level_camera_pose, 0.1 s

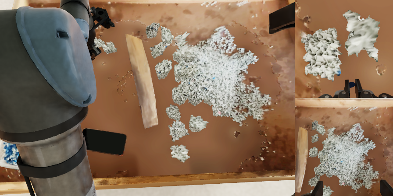R 292 334 333, -3 87 49, 100 -1 8, 88. L -193 748 566, 0 100 0, 70 0 -71, 13. Camera 767, 3 89 46, 100 -3 0
R573584333497587549600499508088 L452687392500600500570500429013

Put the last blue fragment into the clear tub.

L451674390500600500570500429000
